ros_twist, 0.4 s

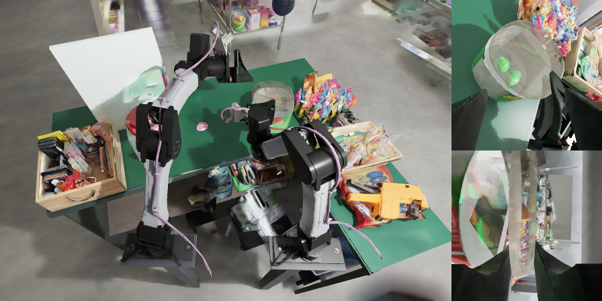R 487 -133 153, 98 -16 -12, 12 -4 99, 20. L 536 -23 234, 43 -84 -33, -63 -54 56, 86. Camera -169 15 834, 55 2 -84, 2 -100 -1

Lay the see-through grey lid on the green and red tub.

right_twist: {linear: {x: 0.016, y: -0.011, z: -0.009}, angular: {x: -0.01, y: -0.01, z: -0.02}}
right_gripper: {position: 0.000}
left_twist: {linear: {x: 0.000, y: 0.000, z: 0.000}, angular: {x: 0.00, y: 0.00, z: 0.00}}
left_gripper: {position: 0.087}
